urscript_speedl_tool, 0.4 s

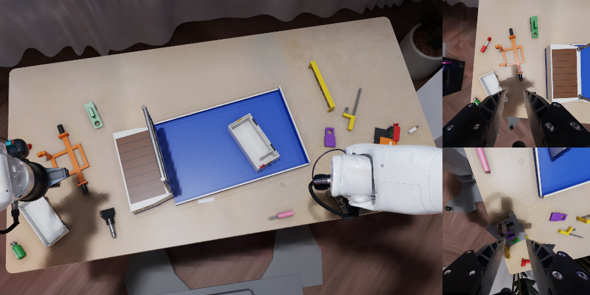R 312 885 199, 24 97 11, 0 -12 99, 37. L -383 814 183, -5 98 19, 97 0 26, 29. Camera 999, 0 95 32, 100 0 0

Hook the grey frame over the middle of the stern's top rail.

speedl(in_tool([0.014, -0.041, 0.022, -0.05, -0.10, -0.66]), a=5) # right
rq_move(142) # right
speedl(in_tool([0.000, 0.000, 0.000, 0.00, 0.00, 0.00]), a=5) # left
rq_move(171) # left
